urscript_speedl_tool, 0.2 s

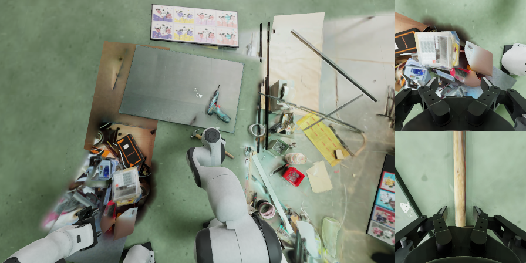R 69 1020 83, 1 100 0, -53 0 -85, 52. L -428 733 -283, 1 100 -2, 26 -2 -96, 85. Camera 1044, 0 99 14, 100 0 0

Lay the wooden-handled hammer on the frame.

speedl(in_tool([0.000, 0.000, 0.000, 0.00, 0.00, 0.00]), a=5) # right
rq_move(99) # right
speedl(in_tool([0.000, 0.000, 0.000, 0.00, 0.00, 0.00]), a=5) # left
rq_move(0) # left
